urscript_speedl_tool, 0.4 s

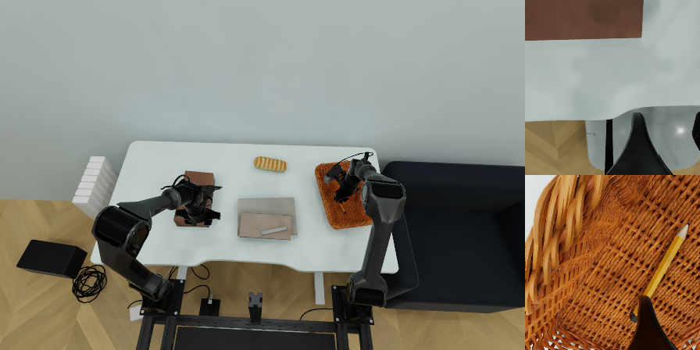R 344 1071 552, 1 100 -1, 74 0 67, 37. L -199 969 396, 0 100 0, 100 0 -6, 39. Camera 1138, 1 85 52, 100 -1 0

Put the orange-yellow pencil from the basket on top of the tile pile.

speedl(in_tool([0.000, 0.003, 0.052, 0.00, 0.00, -0.01]), a=5) # right
rq_move(171) # right
speedl(in_tool([0.000, 0.000, 0.000, 0.00, 0.00, 0.00]), a=5) # left
rq_move(153) # left
